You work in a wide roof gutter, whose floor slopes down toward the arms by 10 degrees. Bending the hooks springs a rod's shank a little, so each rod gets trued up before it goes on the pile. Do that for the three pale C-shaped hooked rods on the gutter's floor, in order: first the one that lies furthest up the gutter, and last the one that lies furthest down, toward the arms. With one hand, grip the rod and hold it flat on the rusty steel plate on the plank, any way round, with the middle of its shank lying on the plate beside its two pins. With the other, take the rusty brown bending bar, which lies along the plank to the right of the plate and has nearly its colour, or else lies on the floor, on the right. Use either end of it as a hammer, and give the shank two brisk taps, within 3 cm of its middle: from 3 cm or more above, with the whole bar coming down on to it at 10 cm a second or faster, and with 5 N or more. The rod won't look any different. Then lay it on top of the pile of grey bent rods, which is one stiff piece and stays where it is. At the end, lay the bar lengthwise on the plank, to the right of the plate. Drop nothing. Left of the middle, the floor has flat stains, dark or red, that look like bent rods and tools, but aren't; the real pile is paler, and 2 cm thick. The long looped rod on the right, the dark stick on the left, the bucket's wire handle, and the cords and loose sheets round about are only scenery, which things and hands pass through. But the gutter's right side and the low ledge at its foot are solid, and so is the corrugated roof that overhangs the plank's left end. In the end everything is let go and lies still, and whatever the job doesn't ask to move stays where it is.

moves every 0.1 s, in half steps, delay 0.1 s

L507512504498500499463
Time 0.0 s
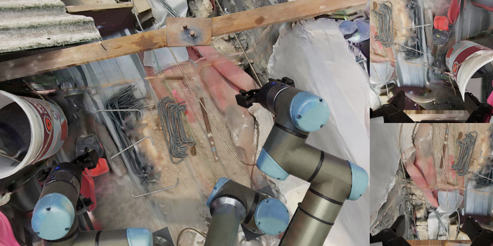C579 R556744324482588544407499464087 L430742275482586547407500463087

L514524508496500499463
L535560517488502497463
L549584525483502495477
L568614532479502494492
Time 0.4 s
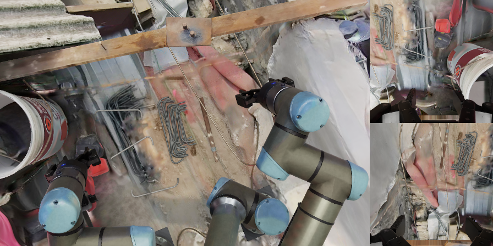C579 R556744324482588544407499464087 L435751277483589542407500464050

L573620536476502496500
L577628537476502496500
L577624539475502493500
L579626539477502494500
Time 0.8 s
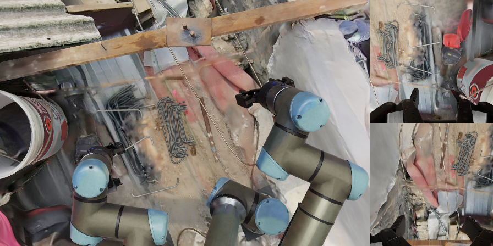C579 R556744324482588544407499464087 L449773284487595529406497465050

L581624540477502494500
L581624538477502494500
L583622538477502494500
L582622540477502494500
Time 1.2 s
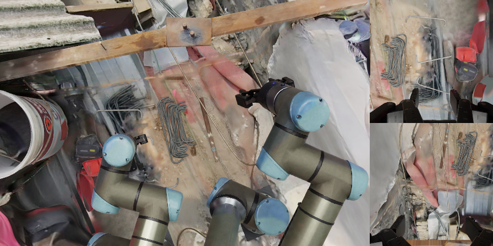C579 R556744324482588544407499464087 L463795291491598515406496467050

L584622541477504494500
L584620541477502494500
L589618540477502494500
L590616542479502494500
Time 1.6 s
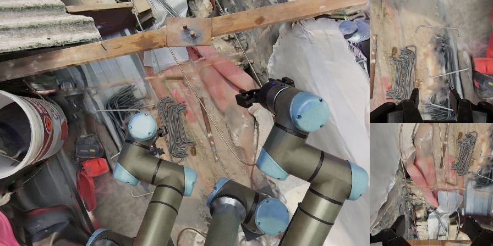C579 R556744324482588544407499464087 L479817298494600501405495469050

L590616542479504492500
L590616542479502492500
L592614543477502492500
L594612543477502494500
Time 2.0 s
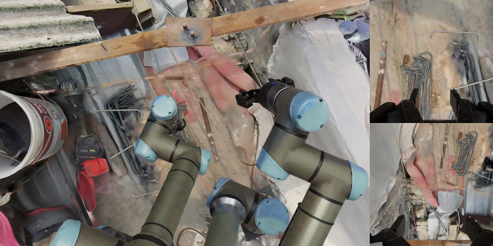C579 R556744324482588544407499464087 L495838306499599487404495471050

L594612543479502494500
L596610544481502493500
L596610544481502493500
L597608546479502492500
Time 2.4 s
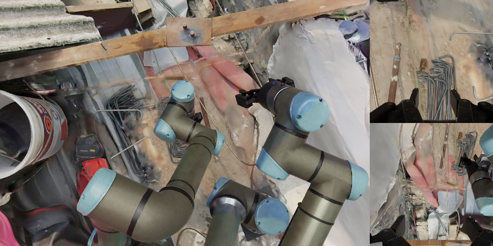C579 R556744324482588544407499464087 L512858314503597474404496473050

L597608546479502494500
L592598543481502493500
L587592537483502493500
L561564526486502496500
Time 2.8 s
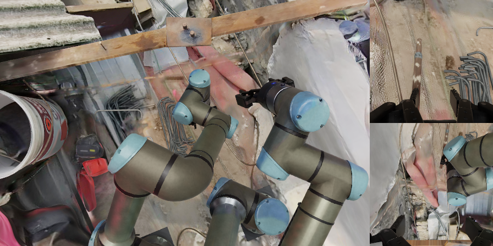C579 R556744324482588544407499464087 L529876321506593463403497474050

L543546517490502497500
L517518507
L510510503
hold
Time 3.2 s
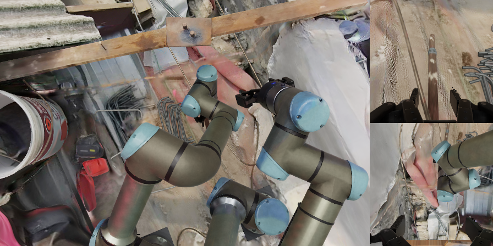C579 R556744324482588544407499464087 L534882324507591459403497475050

hold
L501512496
L502522492
L505546483
L504560476
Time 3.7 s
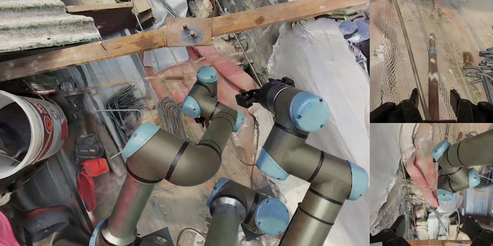C579 R556744324482588544407499464087 L534885323507591459403497475050

L504564476
L503554480
L502538484
L502530486
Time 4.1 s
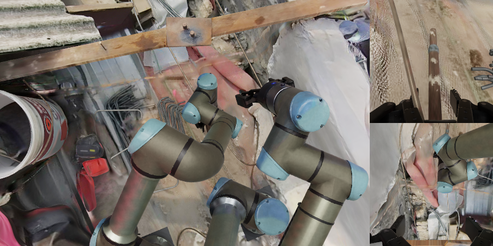C579 R556744324482588544407499464087 L535895319507591459403497476050

L502514492500500500489
L501508496500500500489
L500500500500500500478
L500500500500500500488
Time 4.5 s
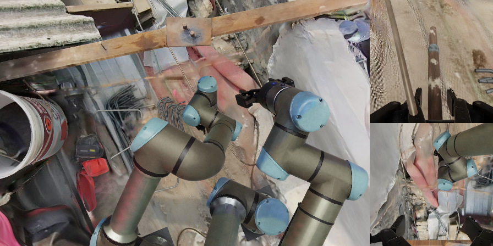C579 R556744324482588544407499464087 L535897318507591459403497476039

L500500500500500500461
L500500500500500500471
L500500500500500500473
L500500500500500500479
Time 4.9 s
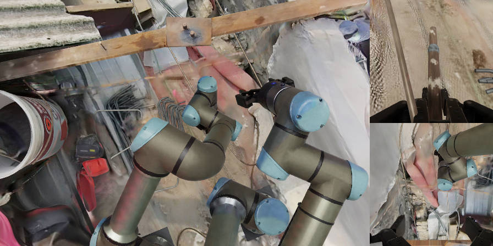C579 R556744324482588544407499464087 L535897318507591459403497476022

L500500500500500500479
L500500500500500500479
L501484498
L501466498
L498420491502496501490
L495388488503492503490
L478360480507480506490
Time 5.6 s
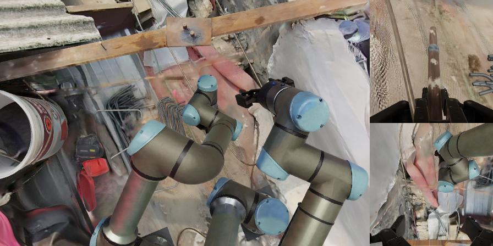C579 R556744324482588544407499464087 L534886316507591460404496473021

L464356478508470508490
L444356471512454509490
L433358470514446510490
L428362469514440508490
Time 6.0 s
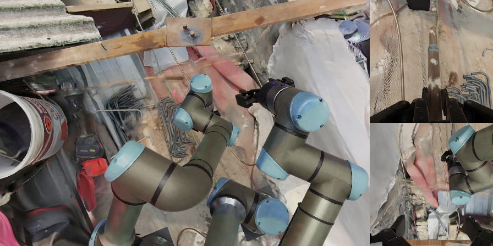C579 R556744324482588544407499464087 L526861311511594468414493450021

L429360471513440505490
L432358476512438503490
L433356480512438503490
L436354485512436501490
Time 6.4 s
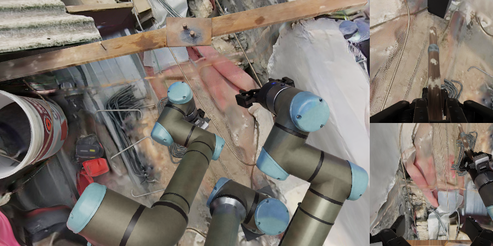C579 R556744324482588544407499464087 L513835307518596481439496421021

L439354488511436499490
L442352493509436496490
L445350498508436494490
R495512503498504501462 L449348505508436492490
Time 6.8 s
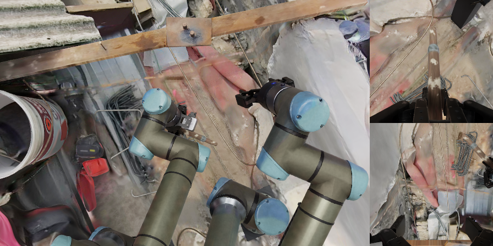C579 R556744324482588544407499464087 L504813305523597493470500405021

R490522506497508503462 L452346508507436487490
R478554513491522510462 L457346514506436485490
R468576519488532513476 L458344518507436483490
R452610527483544518491 L462344525505436481490
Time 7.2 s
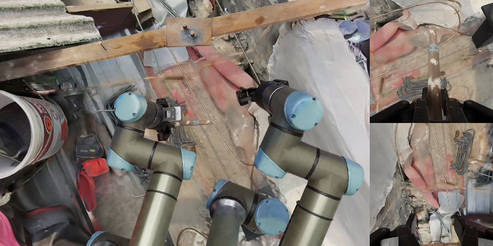C579 R553752326483589542403493475049 L495782307531595510515505401021

R445626529483550518500 L464344528505438481490
R436638531480554520500 L465352549502444478490
R433636528480556520500 L462360565502448478490
R425632526480554520500 L461390601501458480490
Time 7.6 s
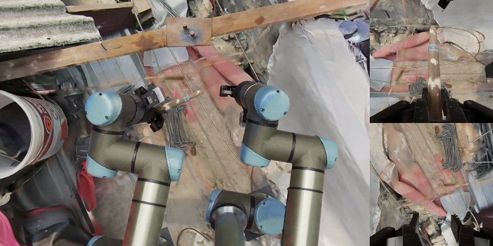C579 R543772330485591538402482504050 L489758313536590523546503412021

R422630523483554518500 L462412620502466484490
R416626521483552516500 L465446633500482492490
R412626518484552514500 L468462630500490494490
R405622516484550514500 L478484598
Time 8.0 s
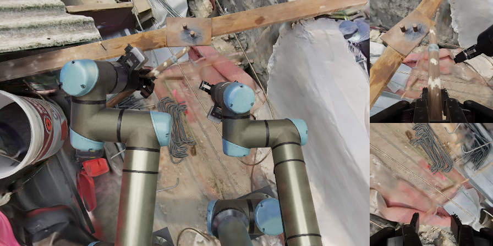C579 R527798335487594532413473542050 L482743337539587530563499422021

R403620514484550512500 L486492569
R398614510484548512500 L495498528
R397612508485546510500 L496498514
R391608506487544509500
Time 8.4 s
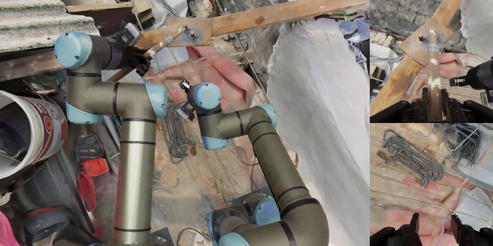C579 R509819337488596527433472569050 L480742346540587530563498422021

R389606506487544509500
R384602503488544507500
R382598502490542508500
R380596500490540506500
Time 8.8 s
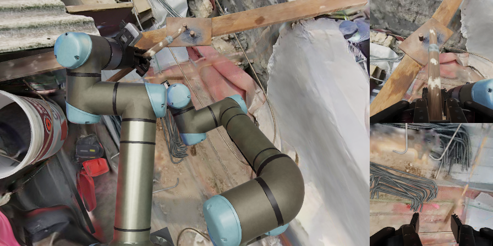C579 R488838338490597522456476586050 L480742346540587530563498422021

R380596500490540508500
R380596500488540505500
R380596500488542505500
R390588500491538504500
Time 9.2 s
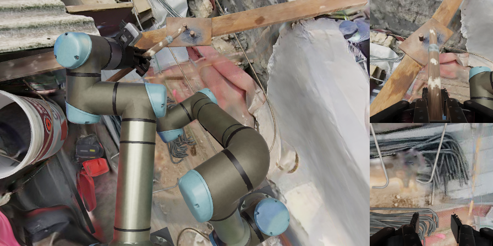C579 R466855338491598518480480596050 L480742346540587530563498422021

R401580499493534504500
R430558498495522503500
R453538498496516501500
R482518497498506501500
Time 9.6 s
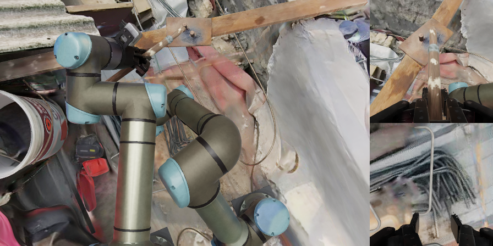C579 R452866338492598516496484599050 L480742346540587530563498422021

R492508498
hold
hold
hold
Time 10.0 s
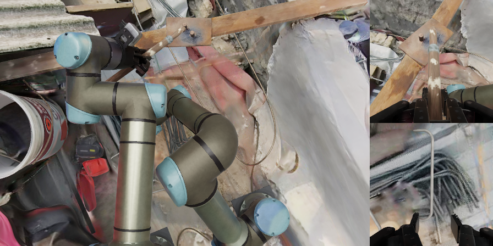C579 R451867338492598516498484599050 L480742346540587530563498422021

R499516502
R497532503
R492566508
R489586510
R489588510
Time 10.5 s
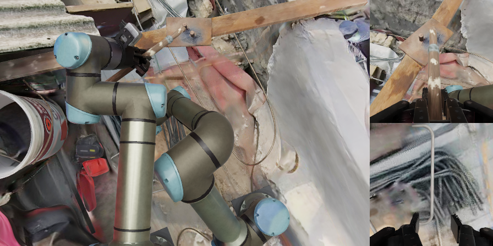C579 R450876339492598516498484599050 L480742346540587530563498422021

R492572506
R495548505
R497534503
R498514501501500498460
